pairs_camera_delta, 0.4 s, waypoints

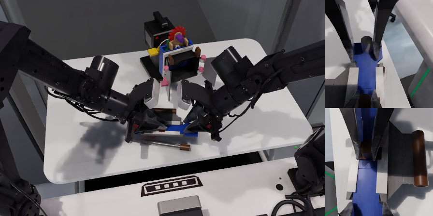R 67 41 787, -64 50 58, 0 -76 65, 25. L -5 38 782, 86 37 35, -6 75 -66, 15. Camera 698, 0 -65 -76

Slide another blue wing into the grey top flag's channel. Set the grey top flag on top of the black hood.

R: position x=+30 y=+7 z=-5 rotation rx=-0.6 ry=+3.2 rz=+1.1 grip=+4 | L: position x=-12 y=-1 z=-4 rotation rx=-0.2 ry=-1.7 rz=+0.3 grip=-15
